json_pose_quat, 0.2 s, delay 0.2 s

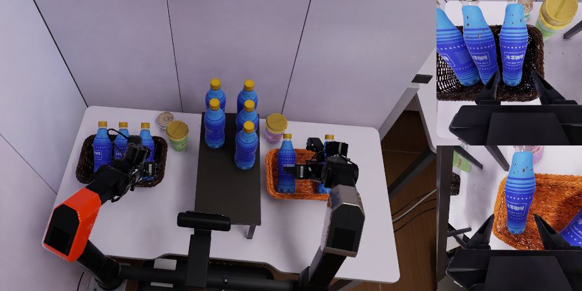R 362 -267 134, 45 53 -72, 34 -84 -42, 82. L 335 253 140, 67 6 -74, 4 -100 -4, 68. Camera -231 -58 1262, 50 4 -86, 9 -100 0
{"right": {"position": [0.362, -0.267, 0.134], "rotation": [0.258, -0.921, -0.106, -0.273], "gripper": 0.082}, "left": {"position": [0.335, 0.253, 0.140], "rotation": [0.026, -0.933, -0.014, -0.358], "gripper": 0.068}}

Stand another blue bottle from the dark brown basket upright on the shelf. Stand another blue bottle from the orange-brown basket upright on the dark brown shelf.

{"right": {"position": [0.385, -0.253, 0.092], "rotation": [0.258, -0.922, -0.104, -0.268]}, "left": {"position": [0.369, 0.258, 0.092], "rotation": [0.032, -0.938, -0.016, -0.346], "gripper": 0.067}}
